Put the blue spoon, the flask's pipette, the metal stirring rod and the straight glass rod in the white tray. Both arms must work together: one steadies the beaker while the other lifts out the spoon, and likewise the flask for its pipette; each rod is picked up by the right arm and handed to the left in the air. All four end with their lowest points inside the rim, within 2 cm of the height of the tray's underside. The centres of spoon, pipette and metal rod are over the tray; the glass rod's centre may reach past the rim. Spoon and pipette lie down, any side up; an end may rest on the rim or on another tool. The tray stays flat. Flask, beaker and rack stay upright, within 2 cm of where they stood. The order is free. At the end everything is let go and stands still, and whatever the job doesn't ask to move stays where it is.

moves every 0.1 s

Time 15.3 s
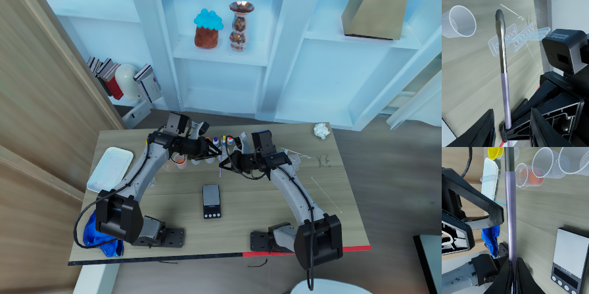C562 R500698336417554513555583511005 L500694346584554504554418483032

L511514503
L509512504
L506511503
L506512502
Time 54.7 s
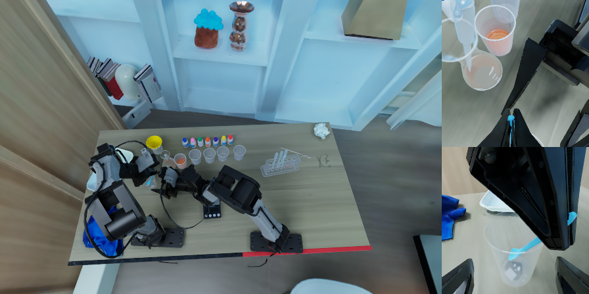C562 R432732332403519515516501599071 L435724341556578529549497413004

hold
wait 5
L496499501501494497497
L493497503502489495496
L488495504504482492496
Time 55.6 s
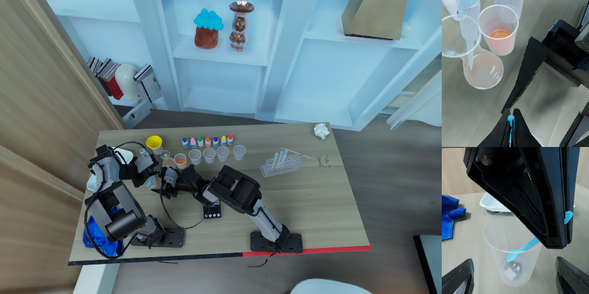C562 R432732332403519515516501599071 L435724340556576533554496416004

L485493506505478490497
R497500501 L484492507506477489496
R494501502 L483492508507476488496
R489501503 L486493508506481490497
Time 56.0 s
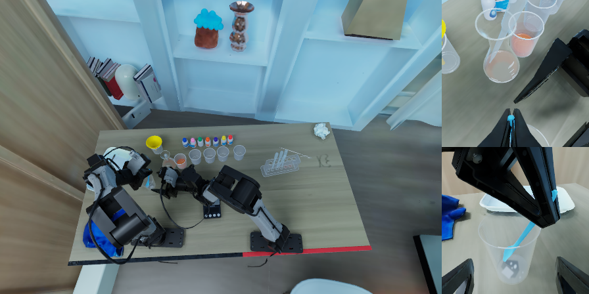C562 R432731332403518515516501599071 L430723341554569549572493431004

R485502504 L489494507505486492497
R483505504 L492495506504490495497
R486512504 L494495505504492496497
R491517503498501496500 L495496504503495497497
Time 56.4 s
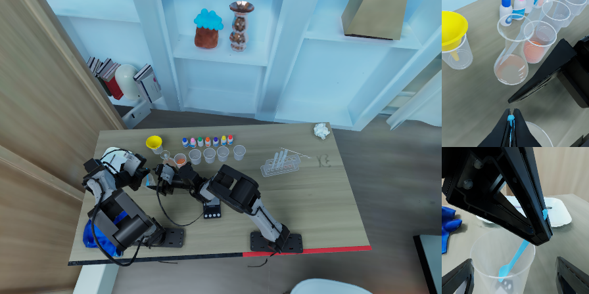C562 R429728334402515516516499599071 L428722342552565556578490438004

R491517502497500496500 L496496504502497498497
R490517501498500496500 L496497503502498499497
R488515501498500496500 L496498503
R490515501498501496500 L496498502
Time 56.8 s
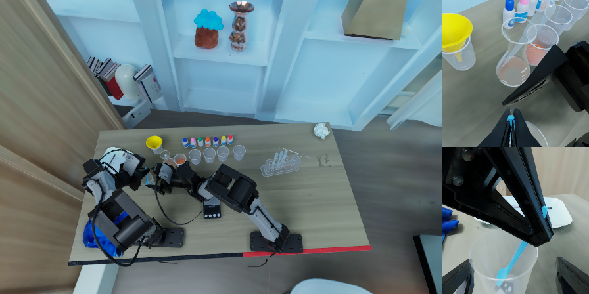C562 R427729335402515516516499599071 L427721342552563558579490440004

R492515499498500496500 L497498502
R493516498498500496500 L498499502
R494516498498500496500 L499499501
R495515498498500496500
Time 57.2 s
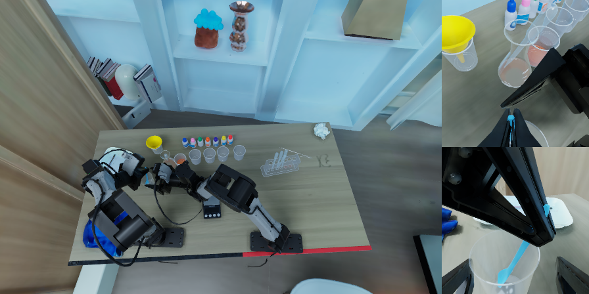C562 R426729335402515515515500599071 L427721342551563559580491440004

R495514498498500496500
R495514498498500496500
R497513498498501497500
R499509499
